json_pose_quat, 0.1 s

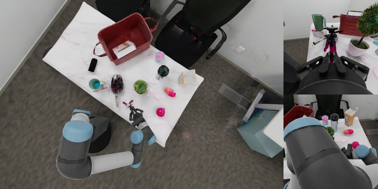R 347 286 89, -63 60 -49, 66 75 6, 8. Camera 401 364 1154, 0 4 -100, 98 21 1
{"arm": {"position": [0.347, 0.286, 0.089], "rotation": [0.464, -0.290, -0.812, -0.203], "gripper": 0.008}}

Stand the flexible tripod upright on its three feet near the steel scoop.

{"arm": {"position": [0.346, 0.284, 0.088], "rotation": [0.465, -0.292, -0.809, -0.209], "gripper": 0.000}}
